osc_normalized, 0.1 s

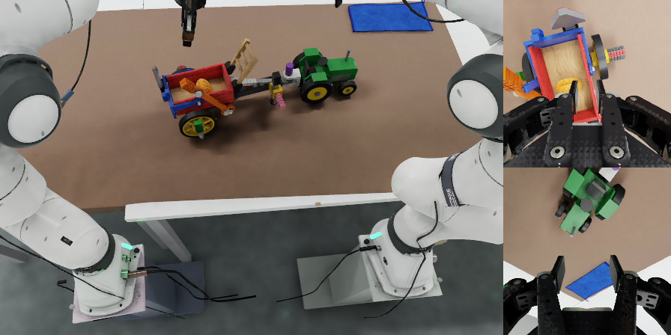R 517 -224 332, 10 -24 -97, 75 66 -9, 54. L 474 144 259, -3 22 -98, 100 2 -2, 24. Camera -235 17 914, 44 -3 -90, -6 -100 0

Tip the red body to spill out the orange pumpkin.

[-0.004, -0.083, 0.016, 0.015, -0.010, -0.081, -0.23, 0.023, -0.062, -0.053, -0.004, -0.011, 0.060, 0.45]
